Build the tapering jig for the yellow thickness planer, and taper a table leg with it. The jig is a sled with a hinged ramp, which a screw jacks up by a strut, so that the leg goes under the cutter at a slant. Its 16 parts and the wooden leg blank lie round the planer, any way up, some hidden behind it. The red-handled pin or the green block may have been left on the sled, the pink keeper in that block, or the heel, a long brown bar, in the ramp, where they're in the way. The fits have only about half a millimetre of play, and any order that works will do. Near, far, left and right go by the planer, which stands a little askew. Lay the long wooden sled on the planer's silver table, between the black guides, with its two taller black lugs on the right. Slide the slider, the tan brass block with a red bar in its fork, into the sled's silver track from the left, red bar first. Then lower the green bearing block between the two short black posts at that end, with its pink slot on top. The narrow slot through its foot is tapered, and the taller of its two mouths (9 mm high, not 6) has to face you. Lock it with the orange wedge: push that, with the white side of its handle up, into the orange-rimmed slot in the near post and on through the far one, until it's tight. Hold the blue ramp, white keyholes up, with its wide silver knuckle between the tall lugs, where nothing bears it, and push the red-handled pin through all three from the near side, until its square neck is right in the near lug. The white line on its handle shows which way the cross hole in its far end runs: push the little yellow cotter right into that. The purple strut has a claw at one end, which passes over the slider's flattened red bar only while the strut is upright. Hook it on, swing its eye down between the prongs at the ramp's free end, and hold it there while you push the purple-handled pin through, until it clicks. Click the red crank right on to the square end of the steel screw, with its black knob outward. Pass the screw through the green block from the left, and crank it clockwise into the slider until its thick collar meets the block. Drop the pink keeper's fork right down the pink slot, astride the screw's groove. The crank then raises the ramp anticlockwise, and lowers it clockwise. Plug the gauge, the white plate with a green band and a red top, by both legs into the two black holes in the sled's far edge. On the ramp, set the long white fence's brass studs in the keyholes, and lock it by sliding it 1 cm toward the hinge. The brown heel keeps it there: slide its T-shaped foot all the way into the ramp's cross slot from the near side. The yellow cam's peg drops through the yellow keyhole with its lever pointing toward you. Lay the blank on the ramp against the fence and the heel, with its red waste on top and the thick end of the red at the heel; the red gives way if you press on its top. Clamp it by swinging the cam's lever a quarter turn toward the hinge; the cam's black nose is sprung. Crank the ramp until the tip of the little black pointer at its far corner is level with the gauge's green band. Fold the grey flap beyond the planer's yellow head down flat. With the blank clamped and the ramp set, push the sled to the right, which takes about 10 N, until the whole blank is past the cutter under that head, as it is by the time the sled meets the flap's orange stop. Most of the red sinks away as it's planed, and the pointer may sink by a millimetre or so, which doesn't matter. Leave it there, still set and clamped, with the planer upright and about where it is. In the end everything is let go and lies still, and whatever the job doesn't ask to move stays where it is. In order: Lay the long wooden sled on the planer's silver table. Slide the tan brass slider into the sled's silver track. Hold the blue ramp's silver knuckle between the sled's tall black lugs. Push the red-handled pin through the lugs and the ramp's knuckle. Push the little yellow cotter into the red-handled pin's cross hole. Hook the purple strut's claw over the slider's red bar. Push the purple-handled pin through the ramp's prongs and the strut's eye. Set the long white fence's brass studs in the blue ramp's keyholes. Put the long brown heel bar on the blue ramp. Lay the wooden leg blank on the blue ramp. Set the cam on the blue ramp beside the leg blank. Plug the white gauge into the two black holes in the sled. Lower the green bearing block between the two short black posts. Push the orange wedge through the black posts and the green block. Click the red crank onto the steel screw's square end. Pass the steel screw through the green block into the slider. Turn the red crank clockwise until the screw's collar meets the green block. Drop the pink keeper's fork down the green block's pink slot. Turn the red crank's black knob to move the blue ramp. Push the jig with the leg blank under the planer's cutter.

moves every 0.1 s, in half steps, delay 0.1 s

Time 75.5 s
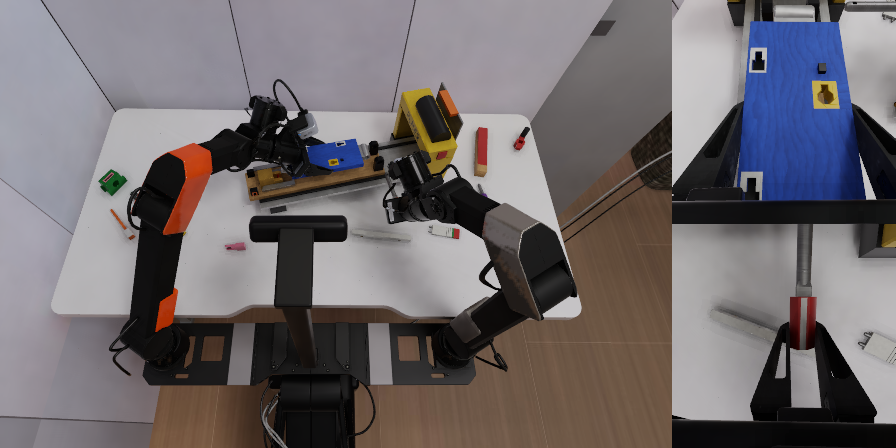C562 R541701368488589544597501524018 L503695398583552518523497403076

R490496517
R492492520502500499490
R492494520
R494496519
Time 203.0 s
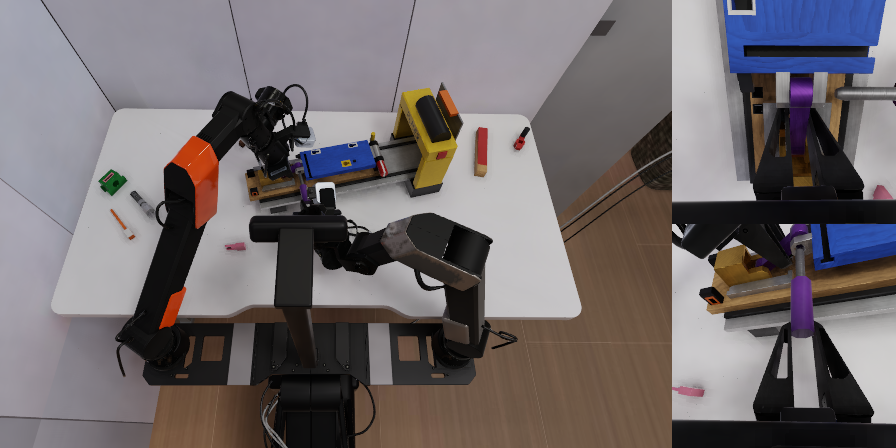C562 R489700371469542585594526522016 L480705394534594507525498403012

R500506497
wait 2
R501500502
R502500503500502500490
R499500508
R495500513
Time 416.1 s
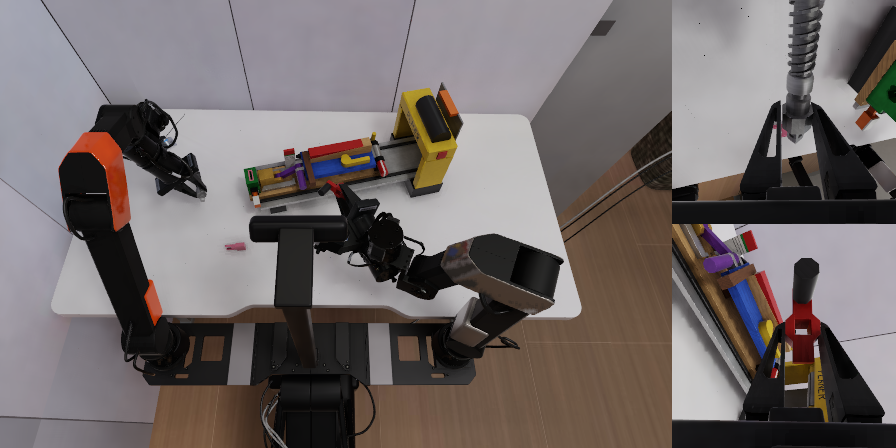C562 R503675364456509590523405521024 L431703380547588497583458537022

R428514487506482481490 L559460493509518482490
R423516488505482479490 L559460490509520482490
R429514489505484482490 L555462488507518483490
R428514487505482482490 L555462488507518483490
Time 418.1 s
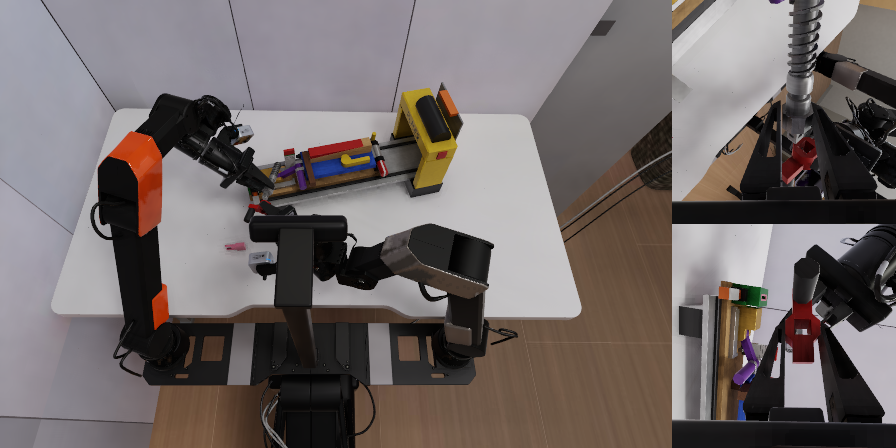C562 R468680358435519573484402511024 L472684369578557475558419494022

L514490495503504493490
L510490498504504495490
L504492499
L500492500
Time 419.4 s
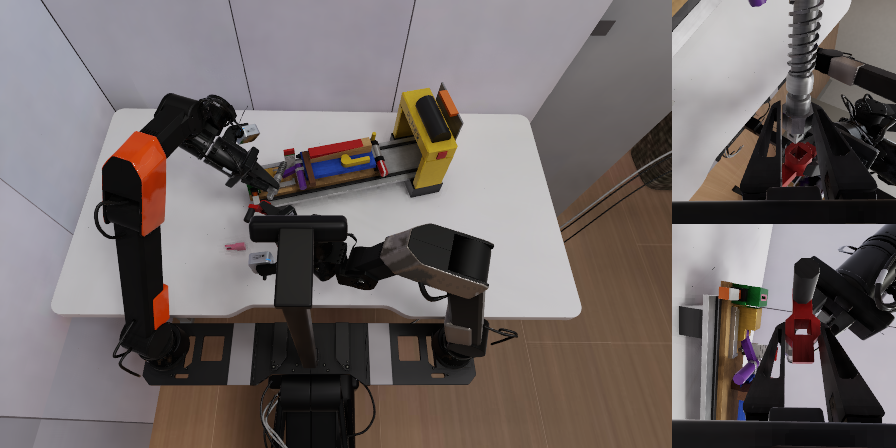C562 R468680358435519573484402511024 L475683369579555473555417491022

R501504504
R501508509499500498490
R504510509
R505508511
R506504513
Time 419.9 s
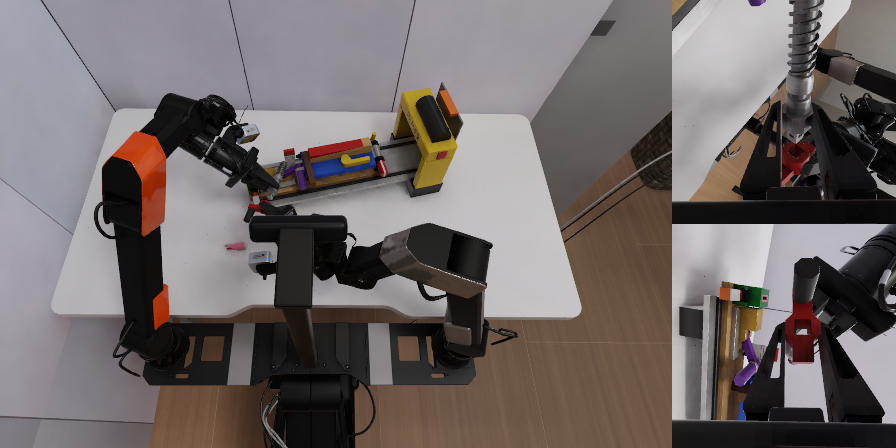C562 R468681358434519573484402511024 L475683369579555473555417491022

R505502514
R505502511
R505504507
R503502505
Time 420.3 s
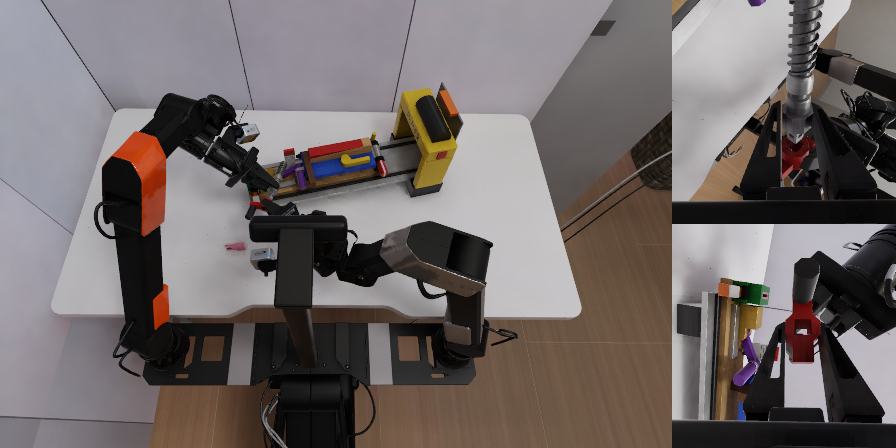C562 R468681360435519573484402511024 L475683369579555473555417491022

R502502503
R502502503
R502502503
R502502503
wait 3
R502504499
R502506499
R501506502
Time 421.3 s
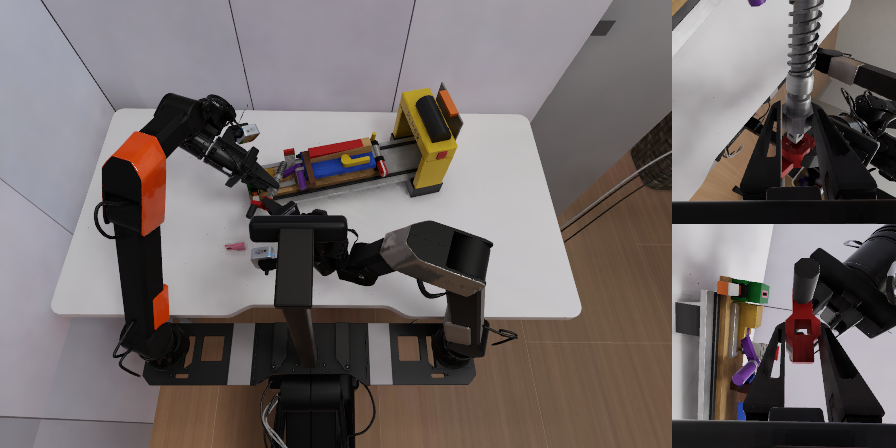C562 R469681360435519573484402512024 L475683369579555473555417491022

R501504504
R502500506
R502498506
R503498508
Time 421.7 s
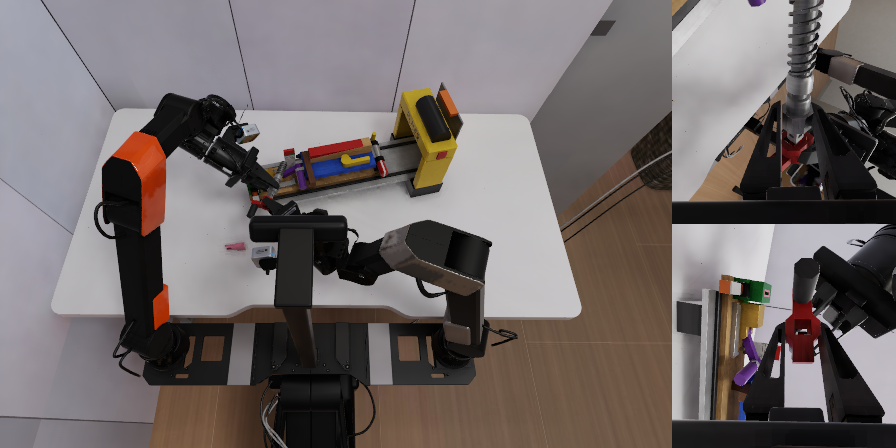C562 R469682361435520573484402512024 L475683369579555473555417491022

R504498509
R503498508
R503500505
R503500505
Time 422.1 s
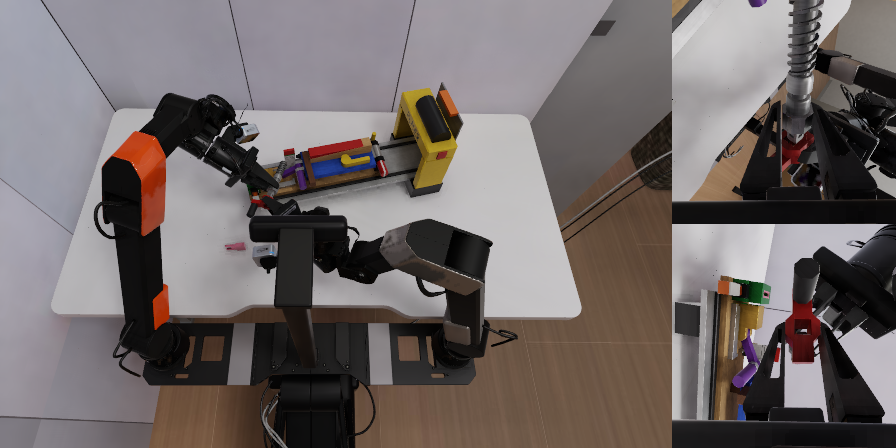C562 R469682362434520572484402511024 L474683369579555474555417491022

R503500505
R503500505
R503500505
R503500505
R502500503
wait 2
R498502497
R498500497
R498500497
R501502504
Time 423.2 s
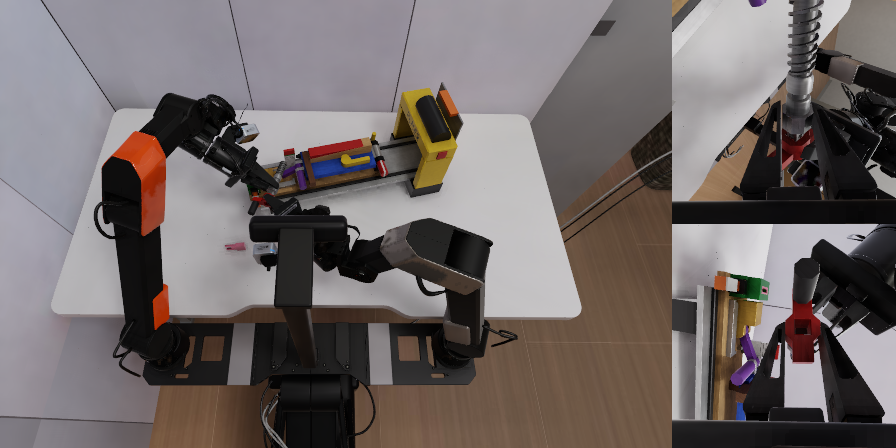C562 R469681363435519573484402512024 L474683369579555473555417491022

R502502510
R505502514
R505502514
R505502518
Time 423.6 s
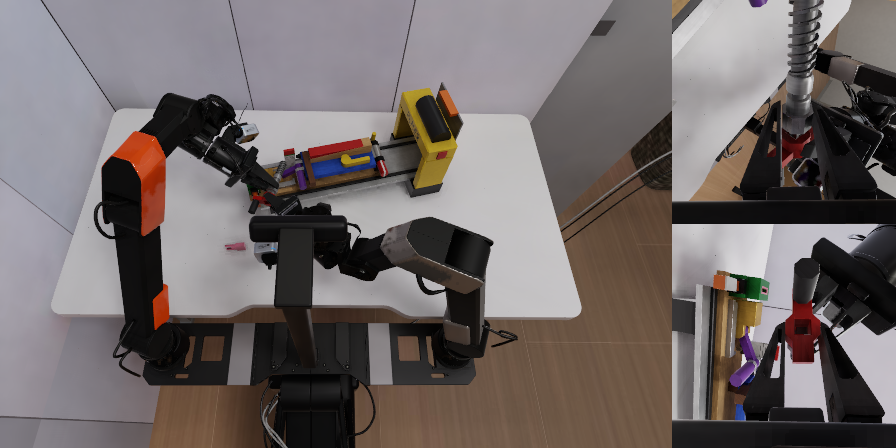C562 R469682364434519572484402512024 L474683369579555474555417491022

R507502520
R508502521
R507502517
R505502511
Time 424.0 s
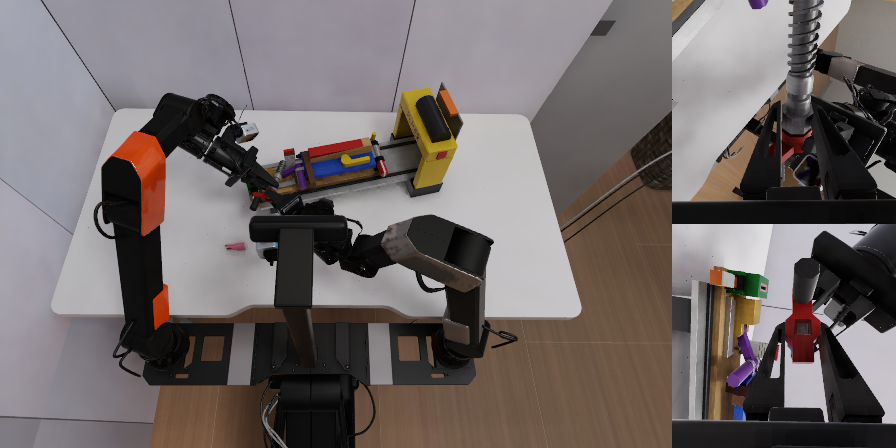C562 R470682366433519572484402511024 L474683369579555474555417491022

R503502508
R503502508
R503502508
R503502508
R503502508
R503502508
R505502507
R503502505
R503502505 L502498496
R503500505 L502498496
R502500503 L500498497
R502500503 L500498497
R502500503 L501498494
R502502503 L501500494
L500498497
hold
L500498497
L501500494
R502502496 L499500496
R500502490 L500498497
R500500493500500500516 L500498497
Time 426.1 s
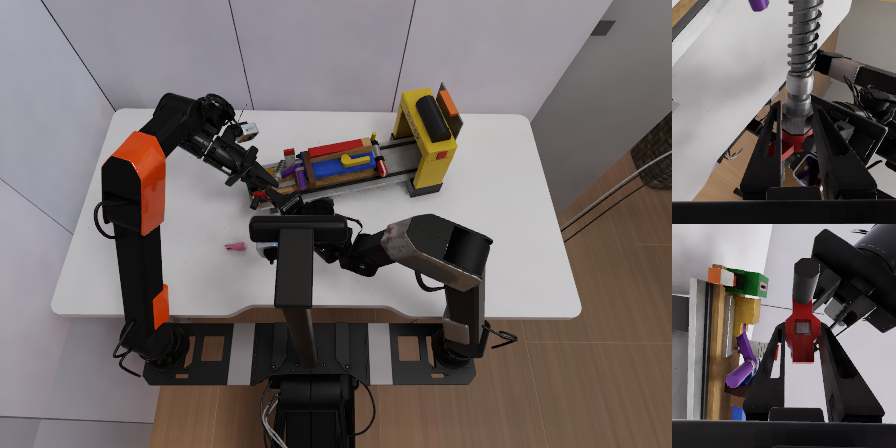C562 R470682366434519573484402511024 L474683370579555474555417491022

R500500493500498500516
R499500496500498500512
R496496491 L499502506
R496496491 L499502506
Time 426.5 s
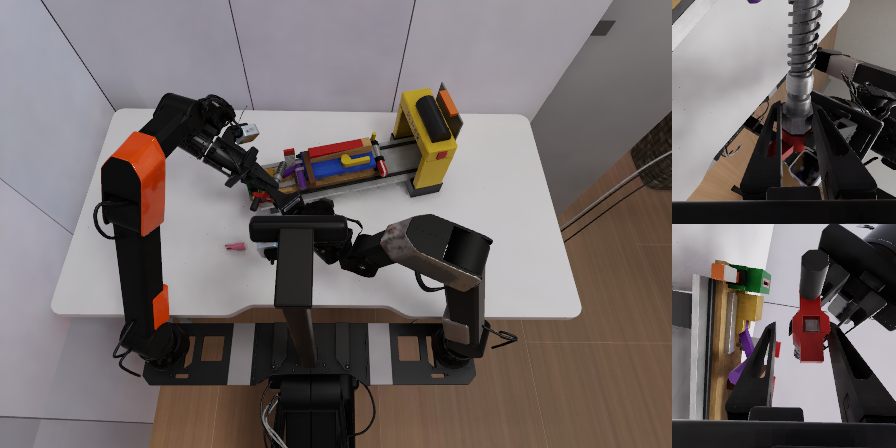C562 R471682366435520573483402511038 L474682369579555473555417491022

R496496491 L499502506
R494496492 L501502504
R494496492 L500502503
R495496493 L498502504
R497496495
R497498495 L500502503
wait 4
R514496485
R527492472
R536486465
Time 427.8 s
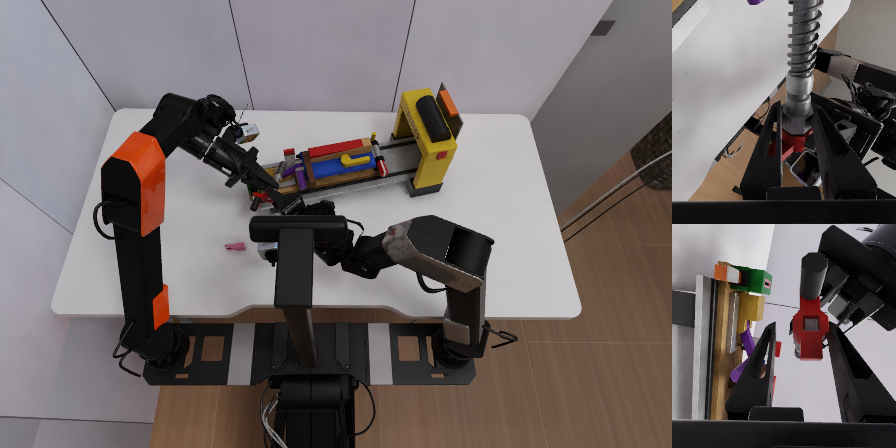C562 R472682364434520573482402511038 L474682369579555473555417491022

R538482464
R519494482493508515500 L483516504510506508490
R500508500488516528500 L469534507520514518490
R489526508488518528540 L460534506520518522490
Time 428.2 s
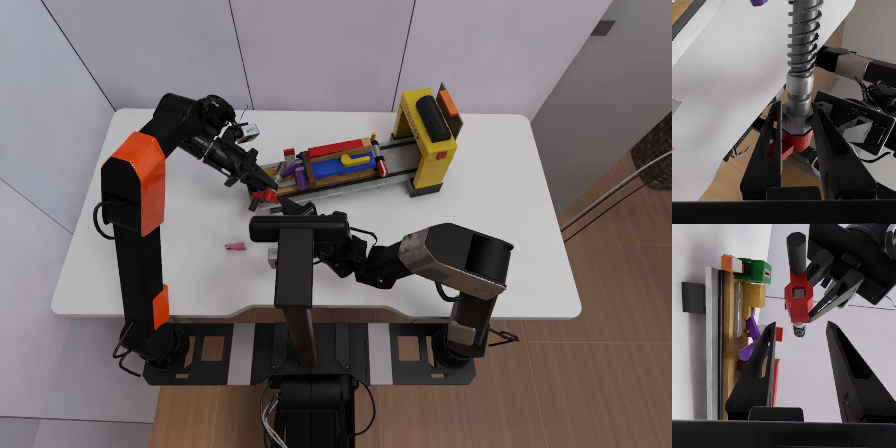C562 R477679360437515576496401516038 L472685369574561474558421481022

R484540509486516525540 L460526506521518520490
R482540510484516526540 L458516503521518520490
R484536511485516527526 L455508502522518521490
R482536510487516526513 L455502502524516520490
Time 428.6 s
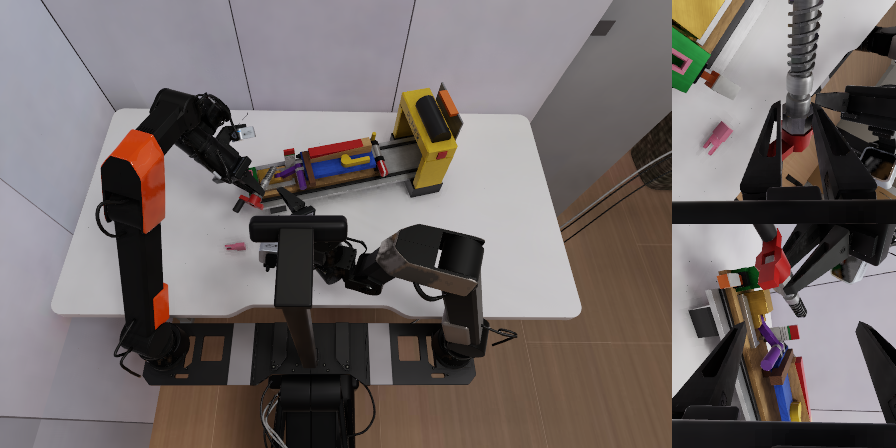C562 R474684362443511582519405525093 L463689369560576476565436460022

R482536510487516526500 L454498500524516520490
R482536510485516527500 L453494499524518520490
R484536511485518527500 L453490499524518520490
R484534511487518526500 L455492502524518520490
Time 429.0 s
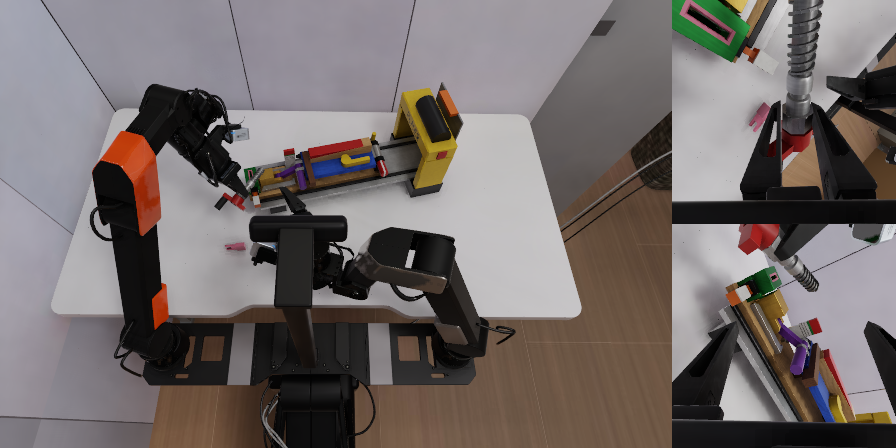C562 R472689364452508588543415531096 L454690370545587482567454442022

R482534510487516526500 L455492502524518520490
R482536510485516527500 L456494506524520520490
R484536509486516529500 L457494508524520520490
R484534509487516526500 L458498510522518521490
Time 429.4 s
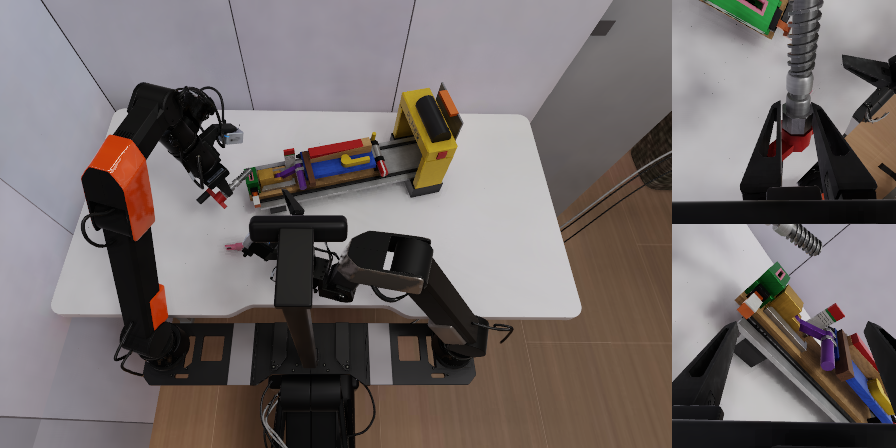C562 R470693366462507592564430532096 L445690371529595492562475426022

R484534511487518526500 L460502513522518521490
R484532511485518527500 L464506515524520520490
R484534509485516527500 L467510516524522520490
R484532509487516526500 L471514515521524520490
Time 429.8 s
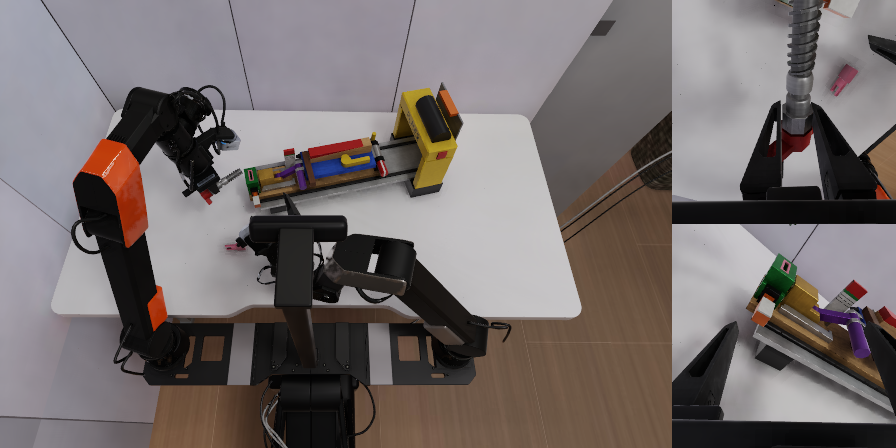C562 R467698368472509596582450529096 L438692375514599504553496415022

R485530510487516526500 L474518518519524521490
R485530510485516527500 L477528519519524521490
R487530509487516526500 L481536518518524519490
R489520505493510515500 L490524507511514512490
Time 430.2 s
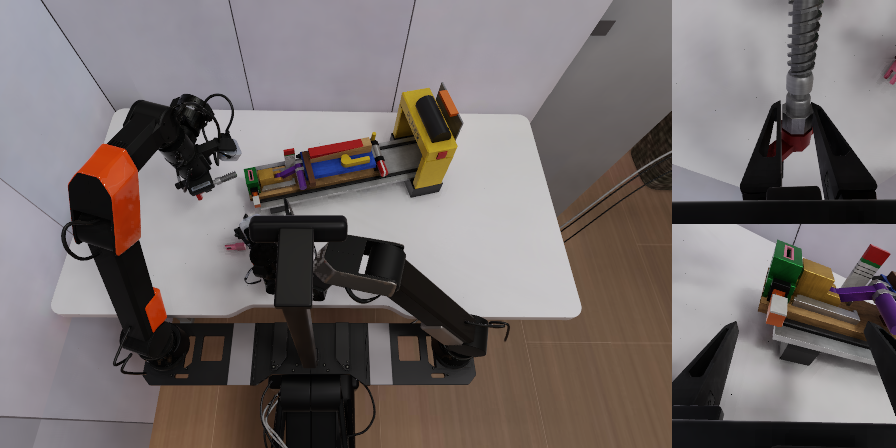C562 R465703370481514597594472522096 L433698380501599517537515408022

R494512502 L495520503508510509490
R498506501 L495520506508514509490
L493522505506514508490
L495518503506510508490
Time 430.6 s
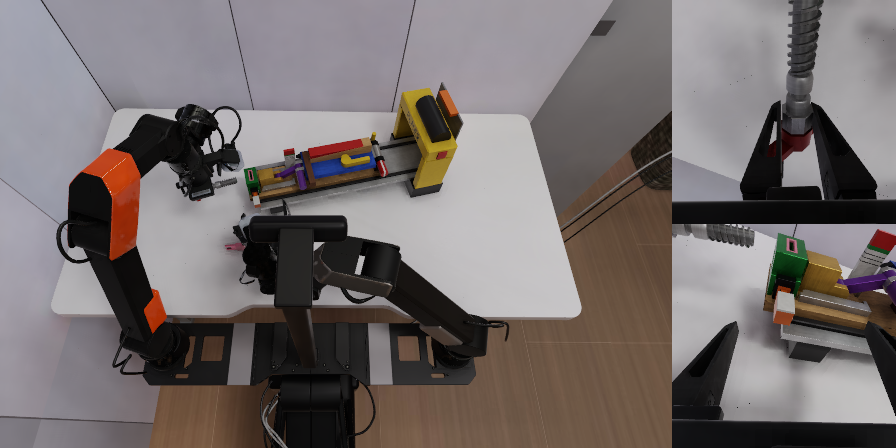C562 R464704371482514597594474521096 L431702381497598521528521406022

L497510502505506504490
L506506501
L511502502
L515502504501502502490
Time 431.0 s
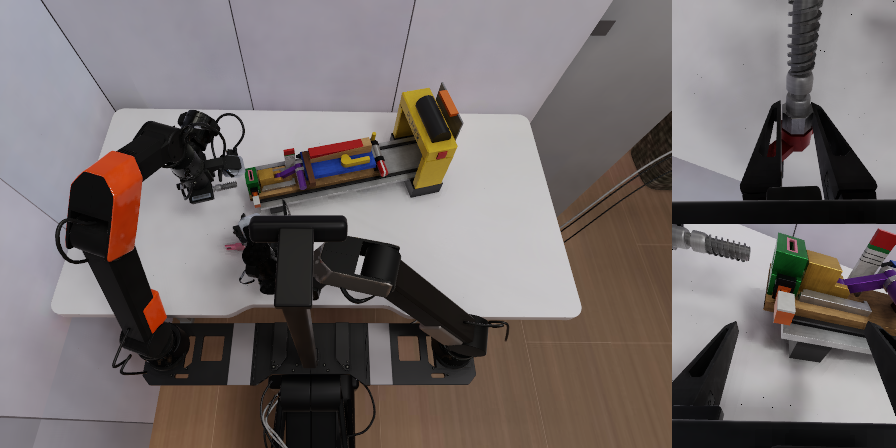C562 R464704371482514597594474521096 L431704381496597523525523406022

L516504506
L513504505
L508504504
L504502502
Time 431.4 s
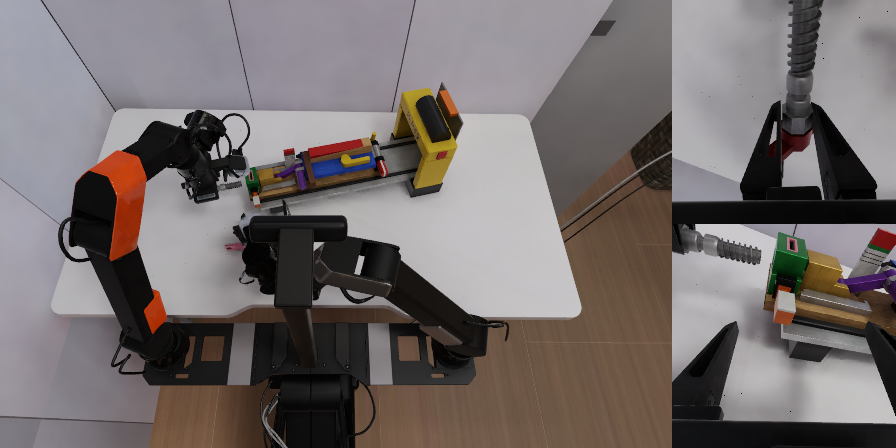C562 R464704371482514597594474521096 L434704382496597524524524406022

hold
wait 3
L502500506499498506490
L502498510495496511490
L506500508495498506490
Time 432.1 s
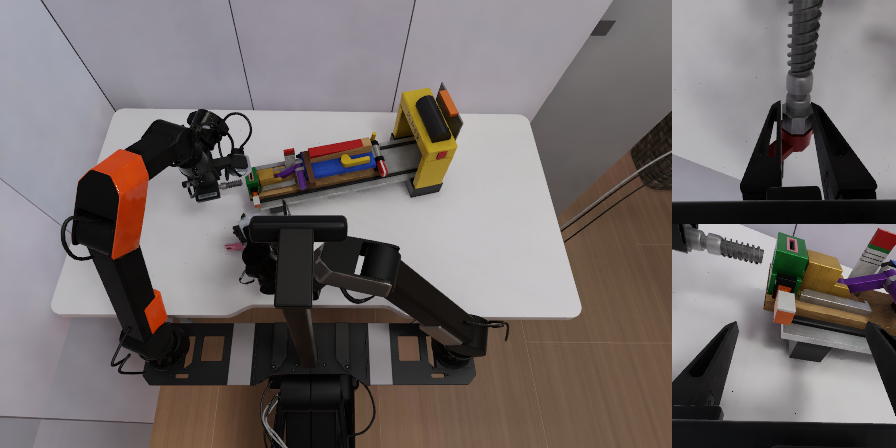C562 R464704371482514597594474521096 L434703383492597524525525406022

L509506506
L508506501
L509502499
L504500499
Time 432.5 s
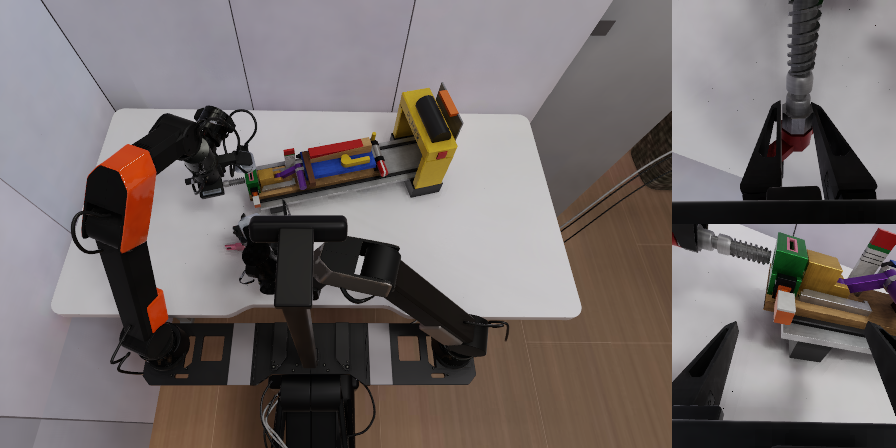C562 R464704371482514597594474521096 L436704384492597522525524406022

hold
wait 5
L500500497
L500500497503502500490
L500500497
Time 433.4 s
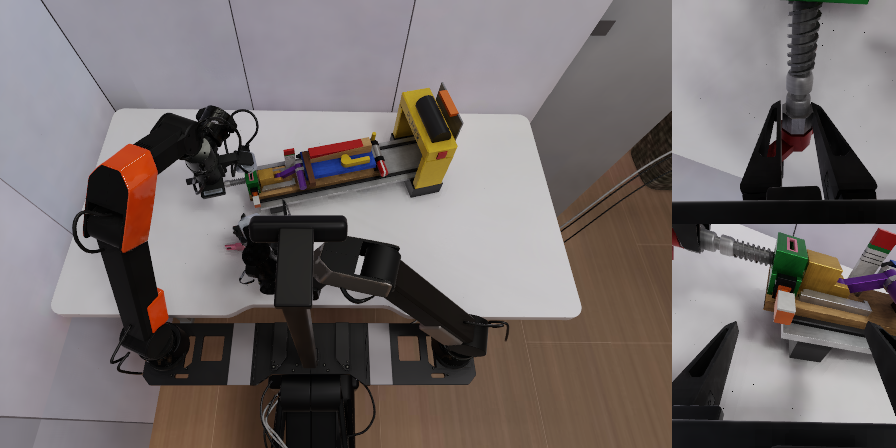C562 R464704371482514597594474521096 L436704384491597522525523406022

L502500496
L504498499
L506498501
L508500501
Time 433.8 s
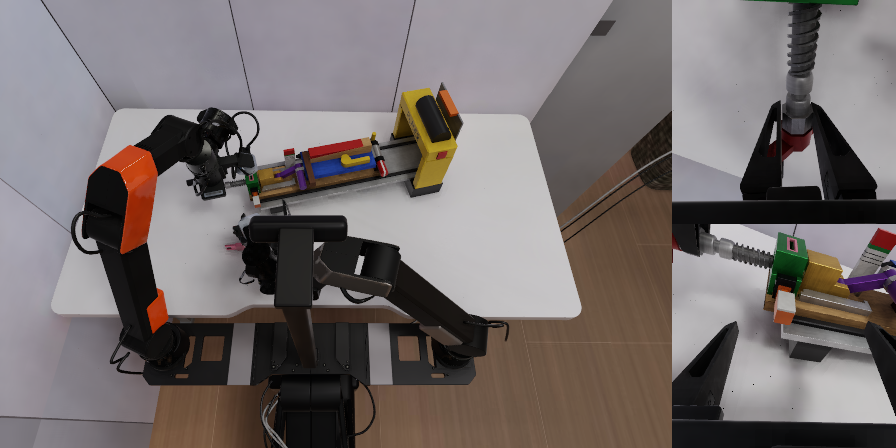C562 R464704371482514597594474521096 L436704383491597522524524406022

L508500501
L509502503
L512502504
L509504503
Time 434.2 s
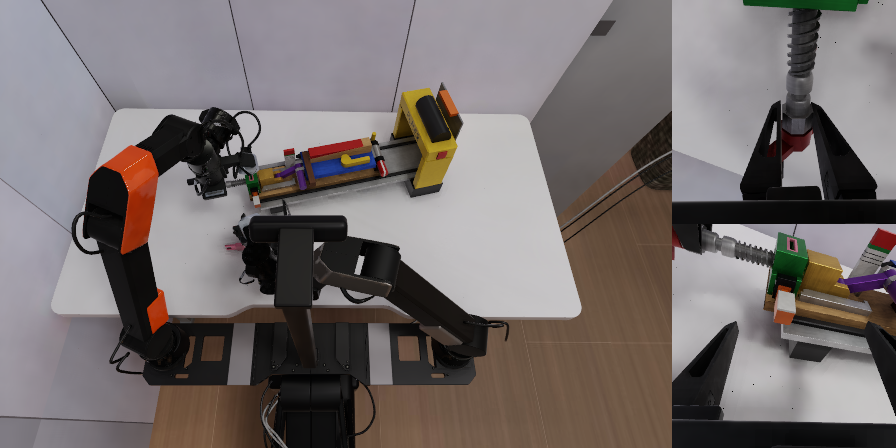C562 R464704371482514597594474521096 L437703384490597523524525406022

L506504501
hold
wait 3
L510502500497500500490
L519502499
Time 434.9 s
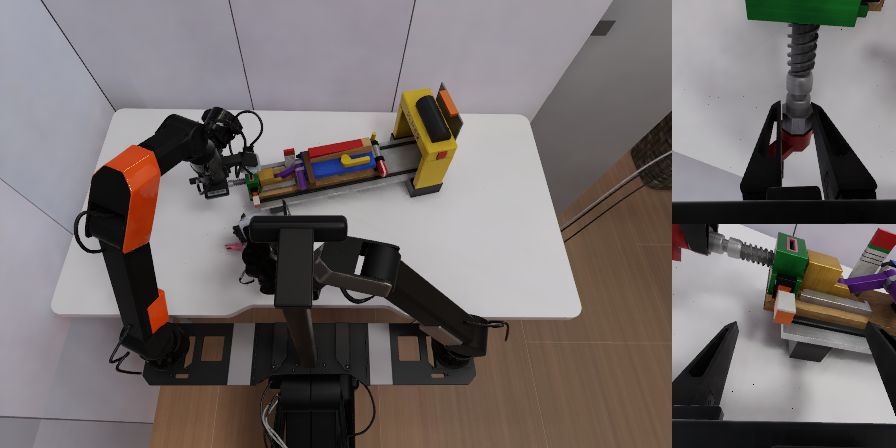C562 R464704371482514597594474521096 L438703384491597523525525406022

L524504503
L519504503
L512502504
L511502502
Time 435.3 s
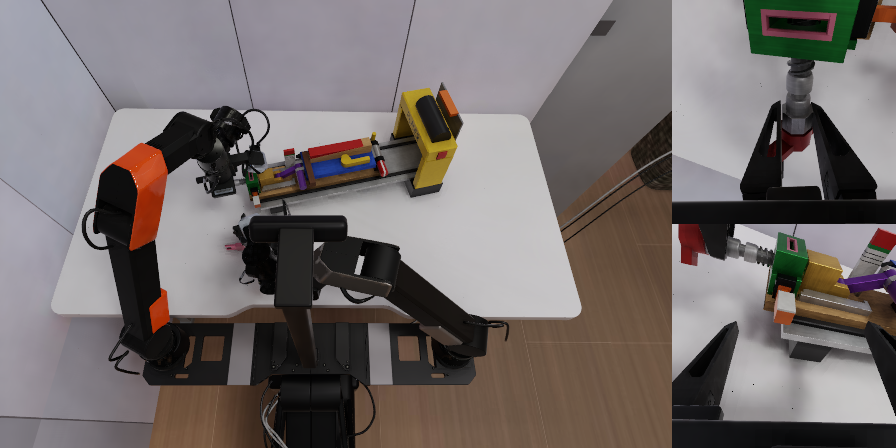C562 R464704371482514597594474521096 L442704385491597523524524406022

L511502502
L511502502
L511502502
L511502502
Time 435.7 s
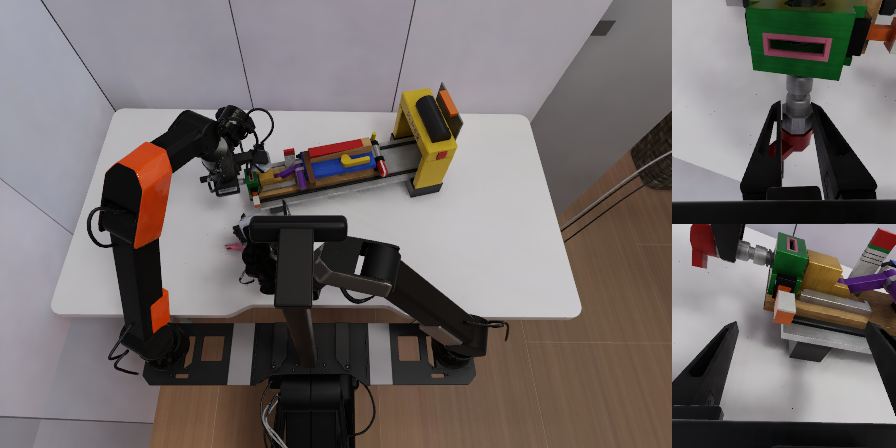C562 R464704371482514597594474521096 L444704385491597523525524406022

L507502500
hold
hold
hold
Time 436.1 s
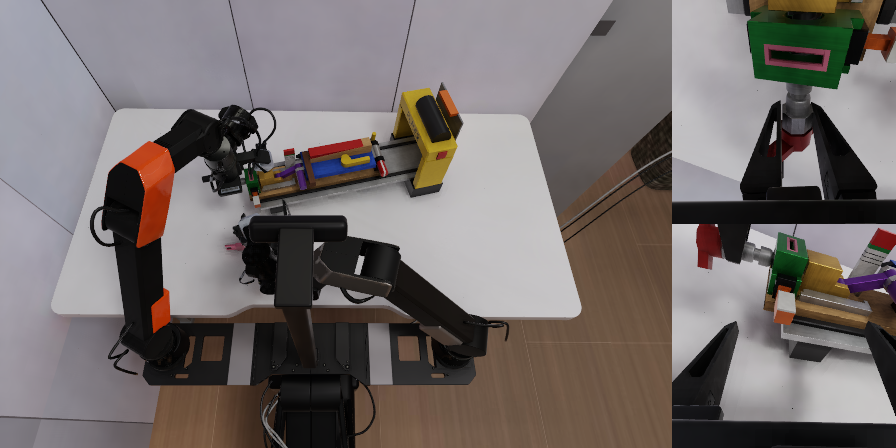C562 R464704371482514597594474521096 L445704385491597523524524406022

L502502499498500501515
L502502499500500500515
L500502500500500500512
hold
hold
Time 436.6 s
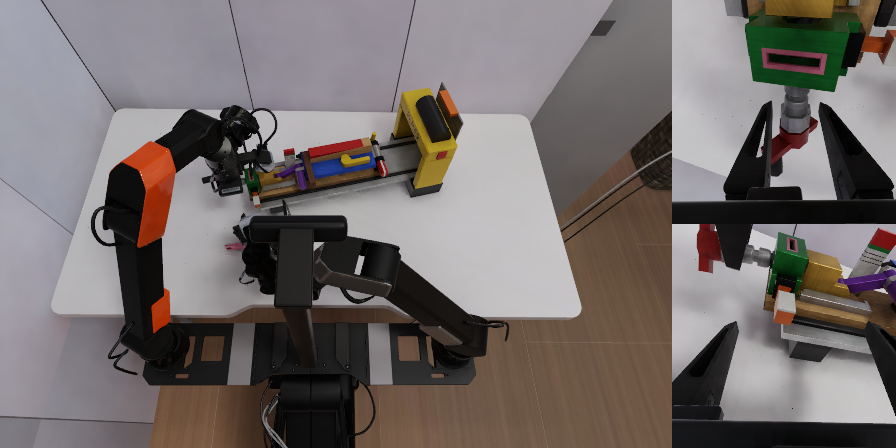C562 R464704371482514597594474521096 L445704385491597523524524406035

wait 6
L501480494
L503460491
L497448492501500494500
L493448493503502491500
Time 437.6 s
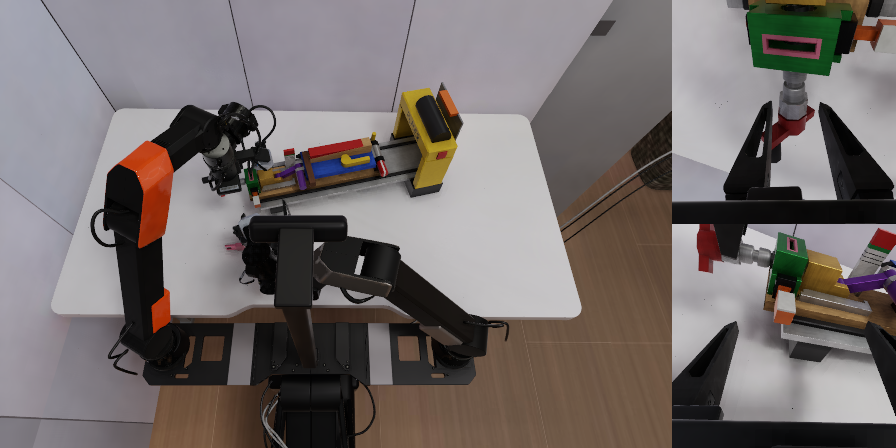C562 R464704371482514597594474521096 L445699384491597521525523406035

L464468498507506478500
L442484504510506469500
L445488502508498480500
L452486502509498484500
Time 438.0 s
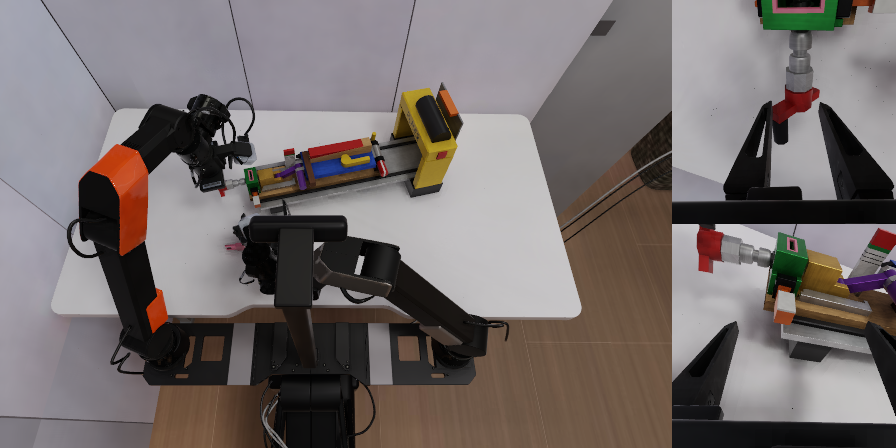C562 R464704371482514597594474521096 L437696383506597523525521406035

L463492504508506480500
L455498502506500484500
L472506505506498491500
L489514505
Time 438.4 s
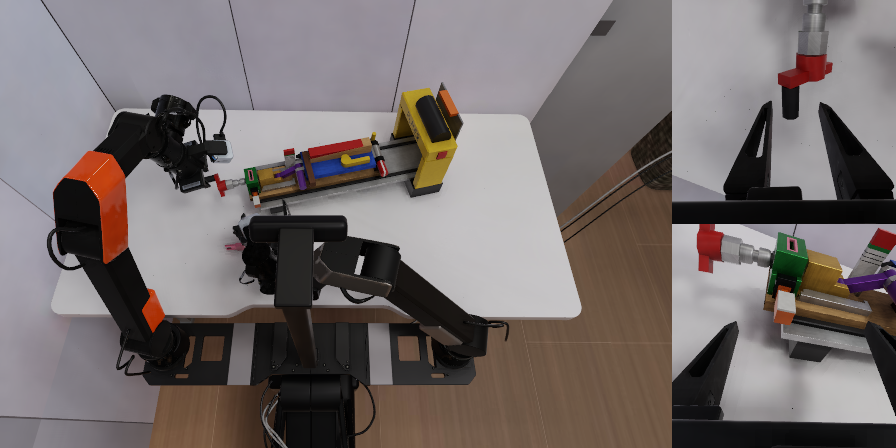C562 R464704371482514597594474521096 L431696384517595527525523406035

L496516505500502497500
L501514504
L500514507
L502516506
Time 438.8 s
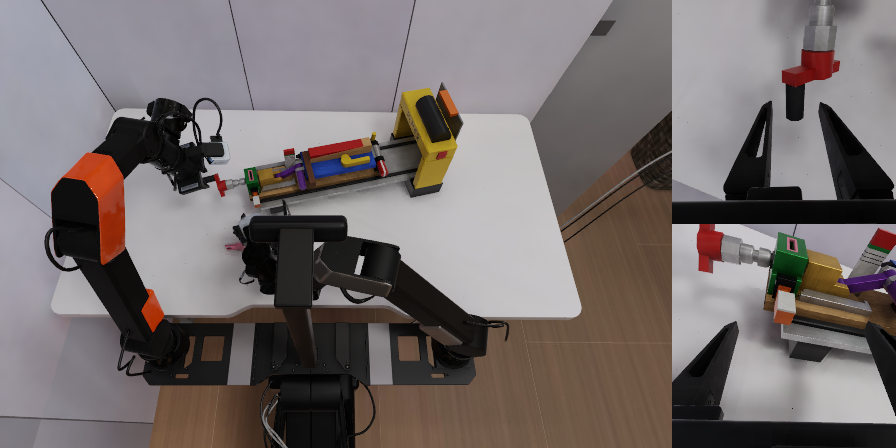C562 R464704371482514597594474521096 L431698385518594528525523406035

L503518505
L503516505
L501510502
L501504502
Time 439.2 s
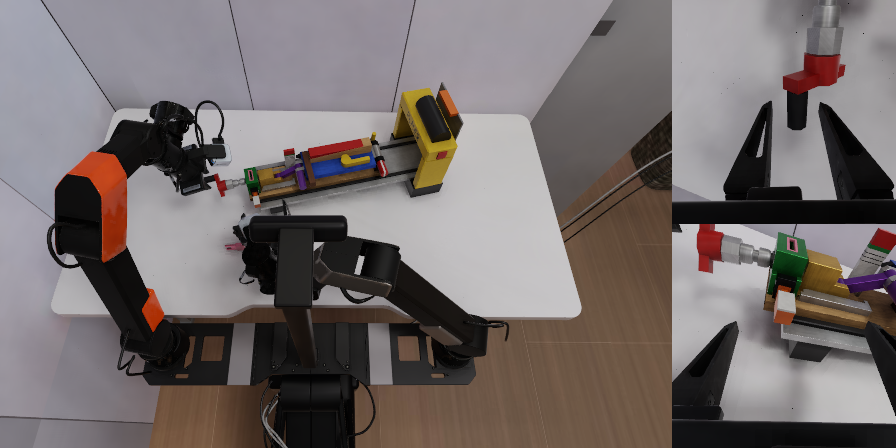C562 R464704371482514597594474521096 L431701386518594528525523406035

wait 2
L503500500501500502500
L504496499
L506496498501502502495
L502496499501500502495
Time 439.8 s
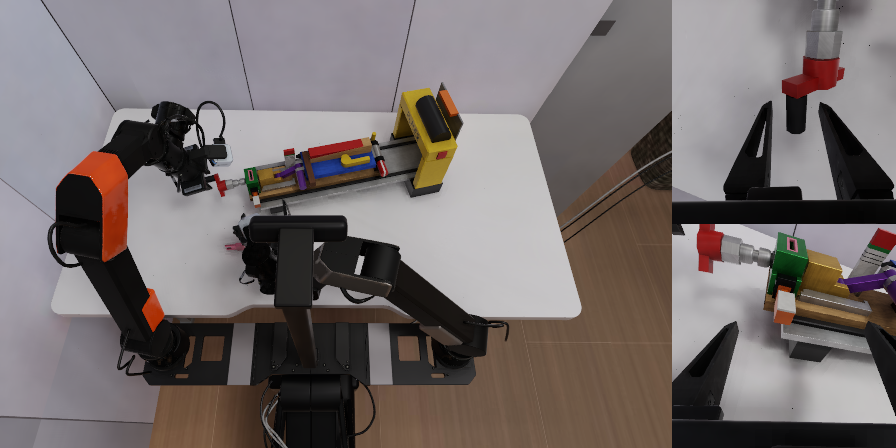C562 R464704371482514597594474521096 L432701386519594528524523406034

L500498500501500502493
L499500498500500500493
L500500497500500500493
L500498500500500500493
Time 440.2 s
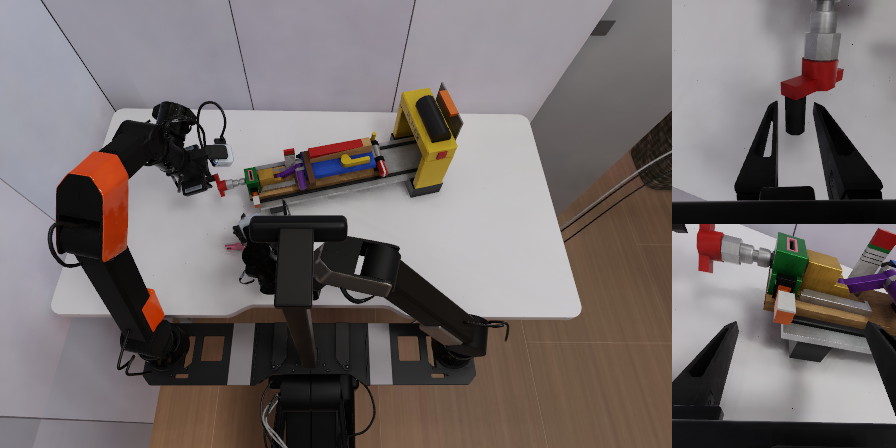C562 R464704371482514597594474521096 L432701386518594528524523406024

L500498500500500500493
L500500500500500500493
L500500500500500500493
L500500500500500500493
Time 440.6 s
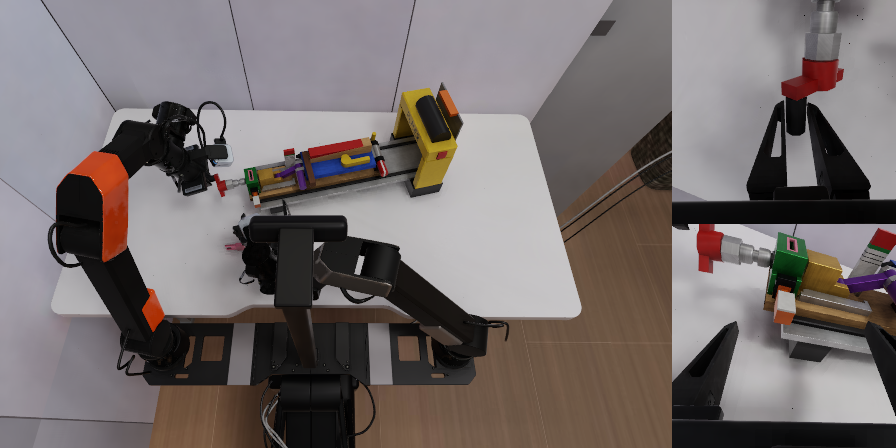C562 R464704371482514597594474521096 L432701386518594528524523406014

L500500500500500500494
L500500500500500500495
L500500500500500500495
L500500500500500500506
